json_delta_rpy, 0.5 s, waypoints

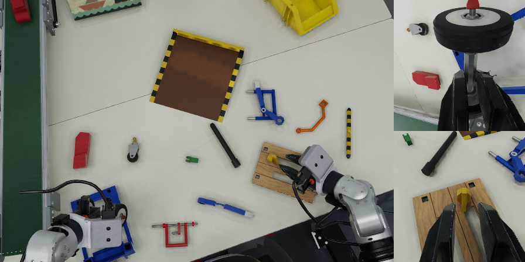R 250 -227 46, 73 47 -50, 54 -84 0, 21. L 267 175 103, 36 -35 -86, -82 32 -47, 10. Camera 78 37 947, 32 -11 -94, -33 -94 0

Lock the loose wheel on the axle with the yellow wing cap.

{"right": {"position": {"x": 11.5, "y": 10.3, "z": -18.4}, "rotation": {"roll": 0.2, "pitch": 0.3, "yaw": 0.4}, "grip": 0.21}, "left": {"position": {"x": -0.1, "y": 0.0, "z": -0.1}, "rotation": {"roll": 0.0, "pitch": 0.1, "yaw": 0.0}, "grip": 0.00}}
